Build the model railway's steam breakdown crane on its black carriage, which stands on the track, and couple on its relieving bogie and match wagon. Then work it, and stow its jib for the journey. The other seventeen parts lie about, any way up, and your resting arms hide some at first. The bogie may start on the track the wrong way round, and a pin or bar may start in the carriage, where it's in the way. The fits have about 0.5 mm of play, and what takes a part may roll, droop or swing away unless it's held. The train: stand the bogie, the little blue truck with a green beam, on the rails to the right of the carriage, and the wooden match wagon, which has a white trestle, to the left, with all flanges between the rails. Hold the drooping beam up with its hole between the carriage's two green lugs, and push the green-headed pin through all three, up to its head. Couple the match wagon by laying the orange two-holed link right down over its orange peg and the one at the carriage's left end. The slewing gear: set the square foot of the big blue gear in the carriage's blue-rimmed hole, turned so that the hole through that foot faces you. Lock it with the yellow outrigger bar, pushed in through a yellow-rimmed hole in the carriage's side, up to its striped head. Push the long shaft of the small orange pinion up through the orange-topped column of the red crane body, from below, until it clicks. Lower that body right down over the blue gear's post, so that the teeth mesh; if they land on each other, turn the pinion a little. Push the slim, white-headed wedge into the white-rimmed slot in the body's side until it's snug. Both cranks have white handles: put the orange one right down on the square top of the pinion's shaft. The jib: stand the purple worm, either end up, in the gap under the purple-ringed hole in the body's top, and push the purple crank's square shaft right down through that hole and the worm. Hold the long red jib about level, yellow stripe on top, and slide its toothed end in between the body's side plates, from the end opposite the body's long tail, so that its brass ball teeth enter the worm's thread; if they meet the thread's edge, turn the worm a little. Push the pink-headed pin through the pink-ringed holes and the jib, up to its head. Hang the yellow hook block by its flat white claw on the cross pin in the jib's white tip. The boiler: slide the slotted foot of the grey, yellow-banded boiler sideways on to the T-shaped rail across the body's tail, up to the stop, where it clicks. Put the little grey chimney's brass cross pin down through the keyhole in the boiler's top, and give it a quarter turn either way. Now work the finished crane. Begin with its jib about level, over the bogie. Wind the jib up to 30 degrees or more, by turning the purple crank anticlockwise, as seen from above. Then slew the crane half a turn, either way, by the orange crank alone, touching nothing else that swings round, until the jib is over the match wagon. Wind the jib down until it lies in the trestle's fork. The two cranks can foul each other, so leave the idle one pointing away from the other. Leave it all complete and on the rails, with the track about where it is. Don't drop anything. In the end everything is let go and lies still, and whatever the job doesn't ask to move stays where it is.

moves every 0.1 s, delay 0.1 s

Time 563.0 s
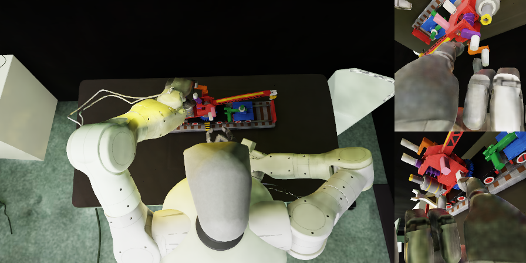C571 R514784347482517597598510517034e616734296 L489758371524597511489492599029e444659292

R498505511 L501499501500504502500
R497505512 L502499501500505502500
R497504512 L502499501500505501500
R497503512 L501499501500505501500e494503502
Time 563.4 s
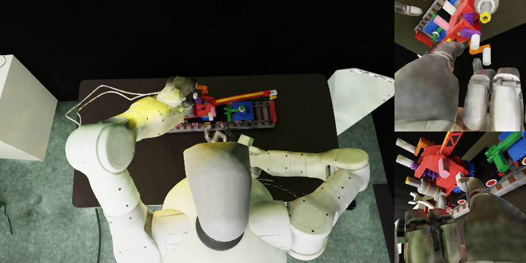C571 R513786352482517597598510516034e615737296 L490757372522597509495492600029e443660293

R497503511e496509498 L501499501500504502500e493503502
R497503510e497510496 L501499501500503501500
R498504508 L501500501500503501500
R498502507 L501500501500503501500
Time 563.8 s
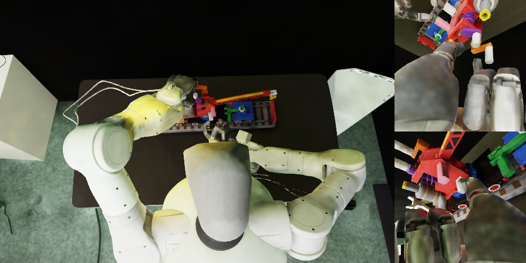C571 R512787357482517597598510516034e613739296 L490757372521598508501492600029e442660293

R499501503 L503499502500509503500
L505498503500516505500
Re501506495 L503499502500510504500
Re501507494 L502500502500510504500
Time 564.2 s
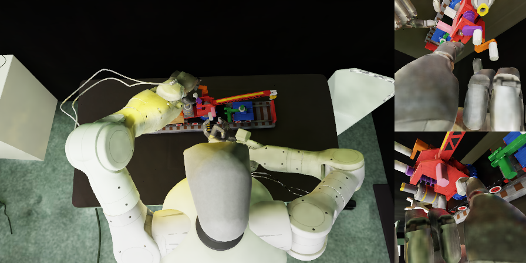C571 R511787358482517597598510517034e613739297 L492757373517598505516492598029e443661294

L503501503500515505500e499506505
L502501502500510503500e496506504
L502501502500509503500
L503501502500514505500
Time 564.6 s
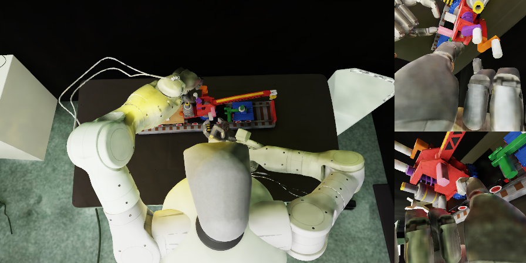C571 R512787358482517597598510517034e613740296 L493757374512599503533494594029e443662295

L502502502500510504500
L501503502500509503500
Re500506494 L501503501500511504500
Re501506494 L501503501500511504500
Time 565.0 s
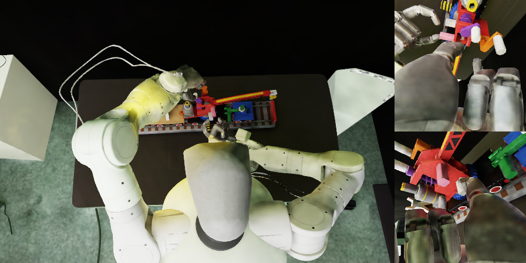C571 R512787358482517597598510517034e613741295 L494758375506600501549496587029e445664297

L501502501499507502500e496506504
L501503501499504501500e494506504
L500503501500503501500
L500503500500504502500
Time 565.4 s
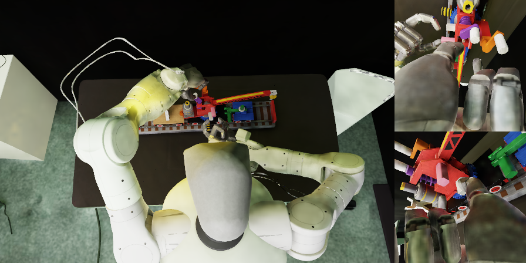C571 R512787358482517597598510516034e613742294 L494759375503600500556498583029e445666299

L500503500500504501500
L500504501500504501500
L500504501500504502500
L501504500500504502500
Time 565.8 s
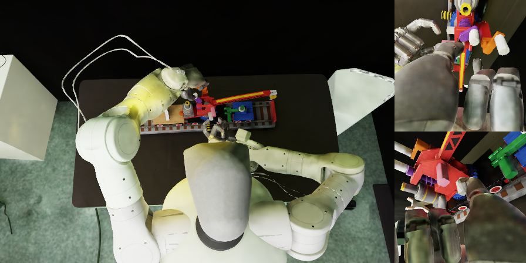C571 R512787358482517597598510516034e613742294 L494760376501600500561500580029e445667300

Re500505496 L500503500500504501500e495506503
Re500505496 Le494505502
hold
hold
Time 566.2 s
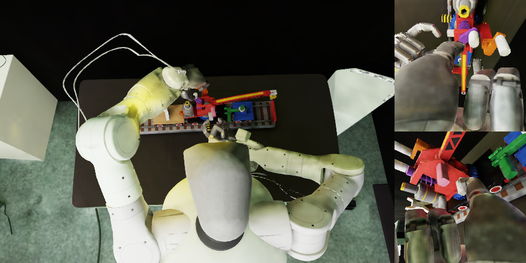C571 R512787358482517597598510517034e613743293 L494761376500600500563500577029e444668301

hold
hold
hold
hold
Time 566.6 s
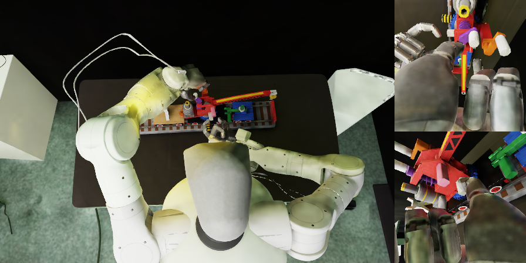C571 R512787358482517597598510516034e613743293 L494761376500600500563500577029e444668301

hold
R500500501500500501500
R500499503500500502500
R500499504500500502500
R500499503500500502500
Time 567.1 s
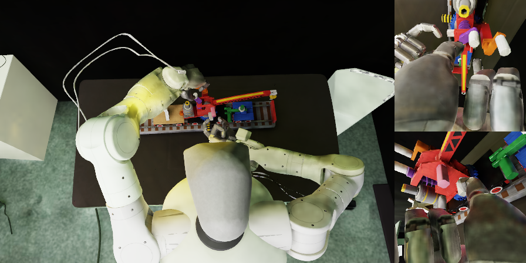C571 R512787359482517597598512516034e613743293 L494761376500600500563500577029e444668301

R499499503499500502500
R499499503499500502500
R499498503500500502500
R500498503500500502500
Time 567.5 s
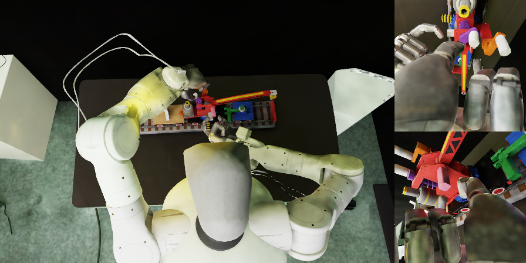C571 R511786360481517597598514516034e613744293 L494761376500600500563500577029e444668301

R500499504500500502500e499506496
R500499503500500502500e499507495
R499500502
R499499503
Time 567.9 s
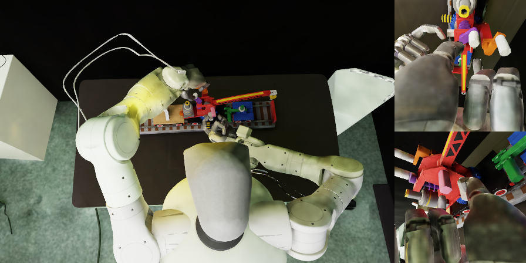C571 R511786361481517597597516516034e613745292 L494761376500600500563500577029e444669301

R500498504
R500498504
R500499503
R499499503
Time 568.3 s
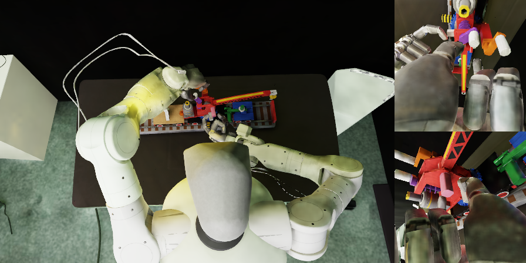C571 R511786362481517597597516516034e613745292 L494761376500600500563500577029e444669301

R499499504
R500499504e499505497
R500499503e499505496
R500500502
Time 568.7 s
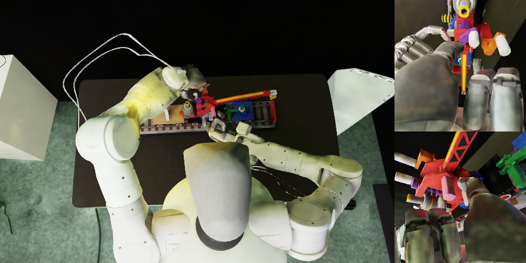C571 R511785364481517597597516516034e612746292 L494761376500600500563500577029e444669301

R499499503
R499499503
R500498503
R500499502
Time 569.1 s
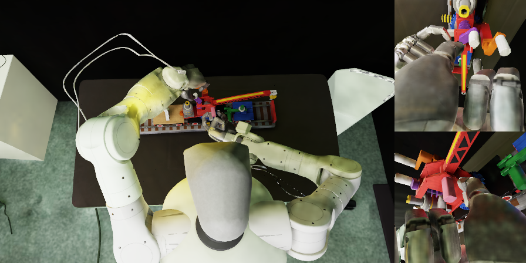C571 R511785365481517597597516516034e612746292 L494761376500600500563500577029e444669301

hold
hold
hold
R500500500500500501473
R500500500500500501473
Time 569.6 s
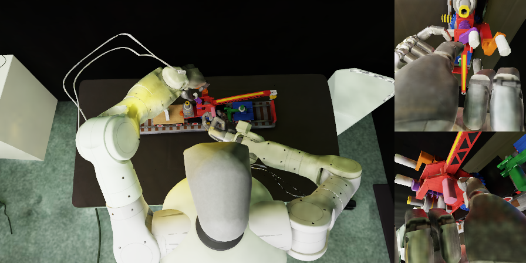C571 R511785365481517597597517516014e612746292 L494761376500600500563500577029e444669301

R500500500500500500493
hold
hold
hold
